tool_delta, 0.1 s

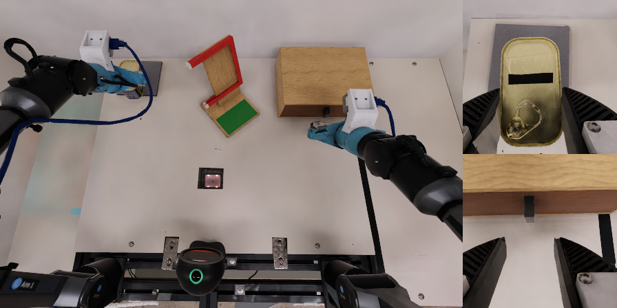R 258 522 227, 1 82 57, 100 0 -1, 48. L -290 507 359, -2 83 55, 100 1 2, 53. Camera 585, -1 96 28, 100 1 0

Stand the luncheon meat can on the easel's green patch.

R500500500500500500501 L471534454493502509488
